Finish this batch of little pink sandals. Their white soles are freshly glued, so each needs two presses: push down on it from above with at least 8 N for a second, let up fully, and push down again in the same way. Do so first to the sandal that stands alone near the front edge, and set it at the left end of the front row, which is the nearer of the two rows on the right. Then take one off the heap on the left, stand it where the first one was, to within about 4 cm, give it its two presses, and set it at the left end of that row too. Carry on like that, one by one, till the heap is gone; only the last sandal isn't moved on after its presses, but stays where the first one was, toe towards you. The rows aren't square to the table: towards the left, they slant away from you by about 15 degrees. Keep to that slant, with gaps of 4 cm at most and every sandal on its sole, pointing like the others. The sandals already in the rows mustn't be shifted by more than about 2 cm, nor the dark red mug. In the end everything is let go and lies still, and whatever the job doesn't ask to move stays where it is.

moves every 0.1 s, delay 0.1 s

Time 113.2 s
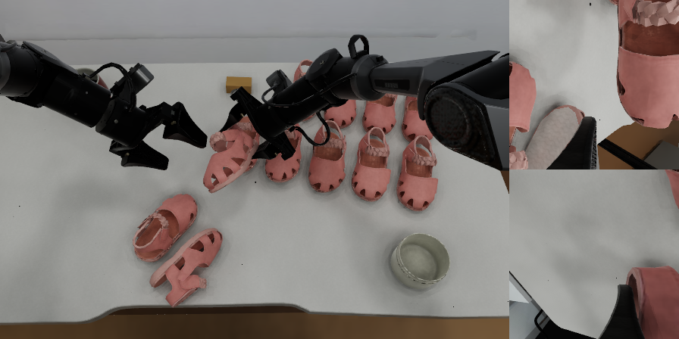C559 R492648351436577504564556448059 L474628336569572494571430492094

R500501503 L502500500499501497500
hold
L502499499
L502500499
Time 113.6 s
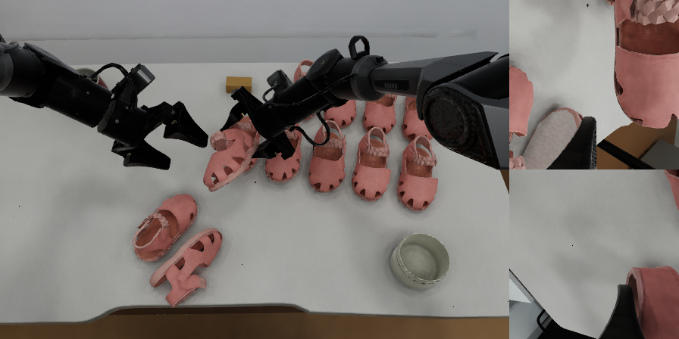C559 R492648352435576504563557447059 L474628337570571494570429492094

hold
hold
hold
hold
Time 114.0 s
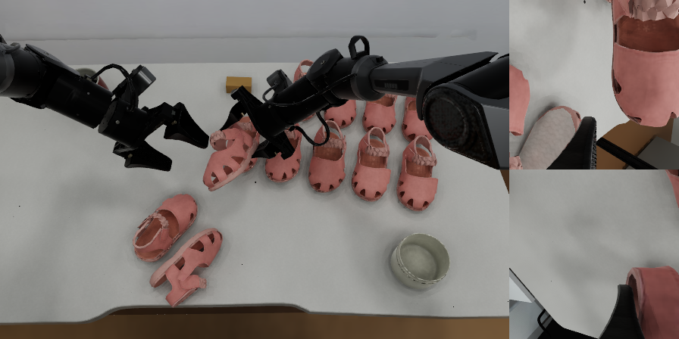C559 R492648352435576504563557447059 L474628336571570493569428492094

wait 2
L505504499
L510508498500501499500
L518515497
L523520496
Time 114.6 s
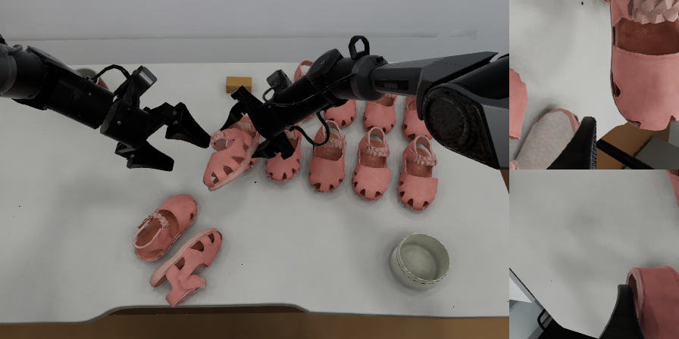C559 R492648352435576504563557447059 L476629336572569493568427493094

L520518497
L517517497
L514516497
L513516497
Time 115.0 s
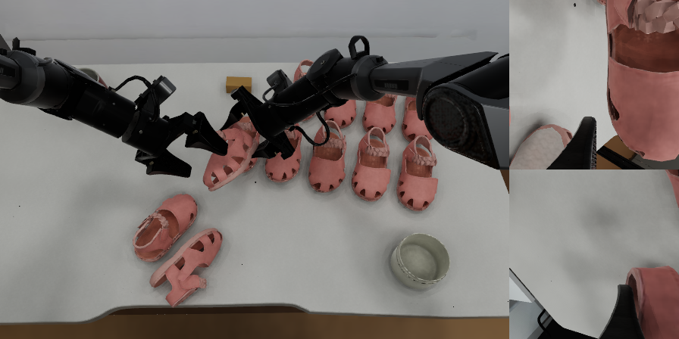C559 R492648352435576504563557447059 L482634336573568492567427492094

L512515497
L508511497
L507509498
L506509498
